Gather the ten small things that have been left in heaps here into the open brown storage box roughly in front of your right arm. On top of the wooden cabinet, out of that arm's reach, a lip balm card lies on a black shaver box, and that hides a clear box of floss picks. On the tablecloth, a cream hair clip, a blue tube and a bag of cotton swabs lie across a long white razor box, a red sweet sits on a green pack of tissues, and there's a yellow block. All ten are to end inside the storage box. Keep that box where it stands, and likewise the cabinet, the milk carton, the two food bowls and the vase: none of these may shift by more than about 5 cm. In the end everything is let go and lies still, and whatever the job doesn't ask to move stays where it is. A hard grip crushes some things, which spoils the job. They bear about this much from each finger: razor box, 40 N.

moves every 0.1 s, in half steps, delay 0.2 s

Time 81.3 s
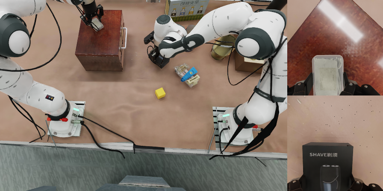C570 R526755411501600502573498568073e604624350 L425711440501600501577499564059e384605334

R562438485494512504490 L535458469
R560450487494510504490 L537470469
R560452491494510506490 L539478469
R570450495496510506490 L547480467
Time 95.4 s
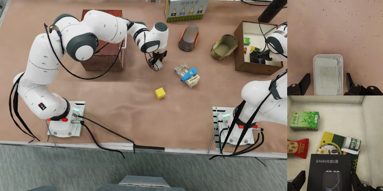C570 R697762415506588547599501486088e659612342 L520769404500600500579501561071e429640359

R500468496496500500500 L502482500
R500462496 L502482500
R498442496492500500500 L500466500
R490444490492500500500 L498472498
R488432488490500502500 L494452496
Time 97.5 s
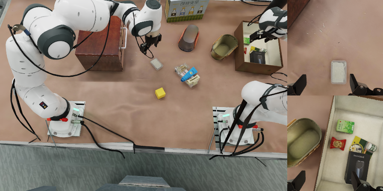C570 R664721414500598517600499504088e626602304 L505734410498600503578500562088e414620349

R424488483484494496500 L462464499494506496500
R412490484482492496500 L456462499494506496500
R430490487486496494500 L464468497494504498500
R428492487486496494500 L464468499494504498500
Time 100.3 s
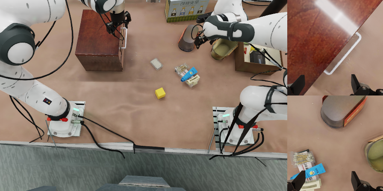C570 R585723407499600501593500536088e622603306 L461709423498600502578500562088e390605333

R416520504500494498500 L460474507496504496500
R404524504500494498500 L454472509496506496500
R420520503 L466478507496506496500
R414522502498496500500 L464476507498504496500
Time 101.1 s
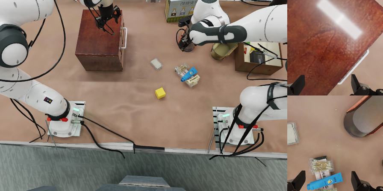C570 R563727406501600501590499545088e625604320 L447703427498600501578501563088e386604329

R410532504498494502500 L460476509496504496500
R400536502498494500500 L456474511498504494500
R416532502 L466478509498504494500
R414538500498496500500 L464476509498506494500
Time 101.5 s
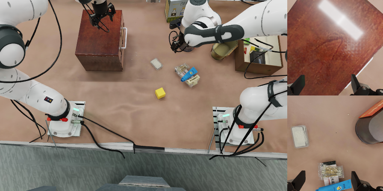C570 R552729405500600501587499549088e626606330 L440701429498600501578501563088e384603327

R418544503498494498500 L462474507498506496500
R410550502498492498500 L456472509498506496500
R426544501 L466476507498506496500
R428554499498496498500 L462476509498504496500
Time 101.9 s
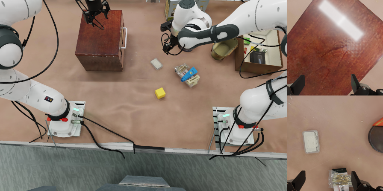C570 R540733405499600501585501553088e625610340 L433698430498600501578501562088e382603325

R432564501498496496500 L460476511498504496500
R430570501500494494500 L456476513498506496500
R438562501500496494500 L466478511498506496500
R450564501500498496500 L470480511498506496500
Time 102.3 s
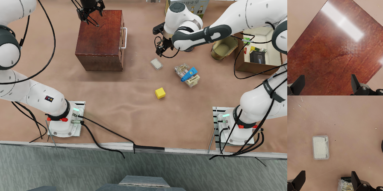C570 R530739404498600500582502557088e622616349 L426695432499600501578501563088e381603324

R464562503500498496500 L476480508498506498500
R476560504 L480482508498506498500
R480556504502498496500 L482482510498506498500
R480550502 L484482510500506498500
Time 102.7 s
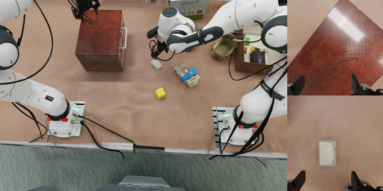C570 R525746404498600498580502559088e618621355 L420694433499600500578501563088e380602323

R480546502 L488484510
R480542502 L490484510
R480540500504500496500 L490484508
R480538500 L490484508498506498500
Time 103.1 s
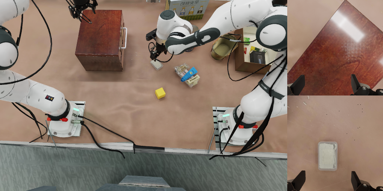C570 R524750404498600498579503561088e617624358 L418693434499600501578500563088e379602323

R480540500 L490484508498506498500
R484534500 L494486510
R486530500 L498486510
R490526500 L502486508
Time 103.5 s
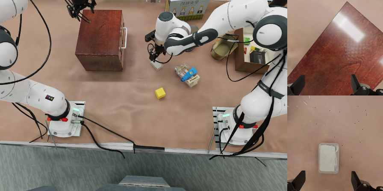C570 R522753404499600498579502562088e615626359 L416693434499600500578500563088e379602322

R490522502506502498500 L504486508
R490522500506502498500 L504486508
R490522500504502498500 L504488508
R492520496 L504492508
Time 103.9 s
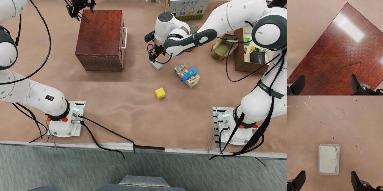C570 R522753405499600499579502562088e615627360 L416692434499600500579500562088e379602322

R494514498 L506496506
R496508502 L506502504
R498500504 L506506502
R500496504 L504506504
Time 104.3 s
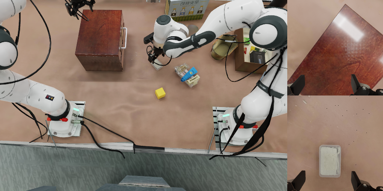C570 R521756404500600499579501561088e614628361 L416690434500600500580500561088e379602322

R502496502 L502506504
R502496498 L500506504
R504498498 L500504504
R504498498 L500502504
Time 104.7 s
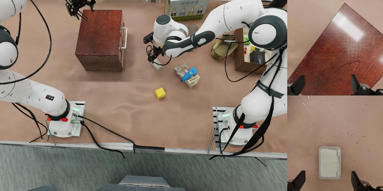C570 R520756405499600500579501561088e613628361 L416691434500600500580500560088e379602323

R504498498
R504498498
R504498498
R504498498
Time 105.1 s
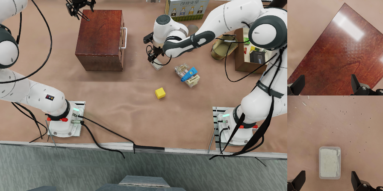C570 R520756405499600500579501561088e613628361 L416691435500600500580500561088e379602323

R504498498
R504498498
R504498498
R504498498
R504498498
R504498498
R504498498
R498520500
R492538504
R488546506
R486556504
R480556506
R478552508
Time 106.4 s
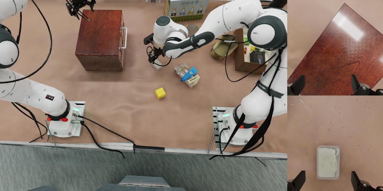C570 R522760404501600500579499562088e613630362 L416691435500600500580500561088e379602323

R478546508
R478540510
R478536510
R478528510
